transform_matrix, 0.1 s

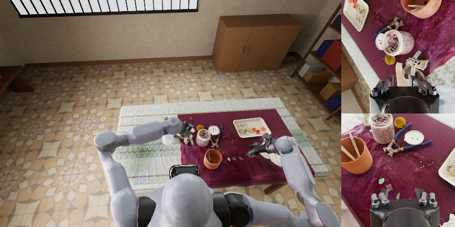R 389 -499 100, 35 36 -86, 71 -71 -1, 70. L 542 -110 180, 43 -38 -82, -56 60 -57, 39. Camera -116 49 1173, 63 -4 -77, -7 -100 -1
right matrix: 0.614 0.706 0.352 0.389 0.608 -0.708 0.359 -0.499 0.503 -0.006 -0.865 0.100; gripper: 0.070
left matrix: -0.709 -0.563 0.425 0.542 -0.705 0.597 -0.383 -0.110 -0.038 -0.571 -0.820 0.180; gripper: 0.039

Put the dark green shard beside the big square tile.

done
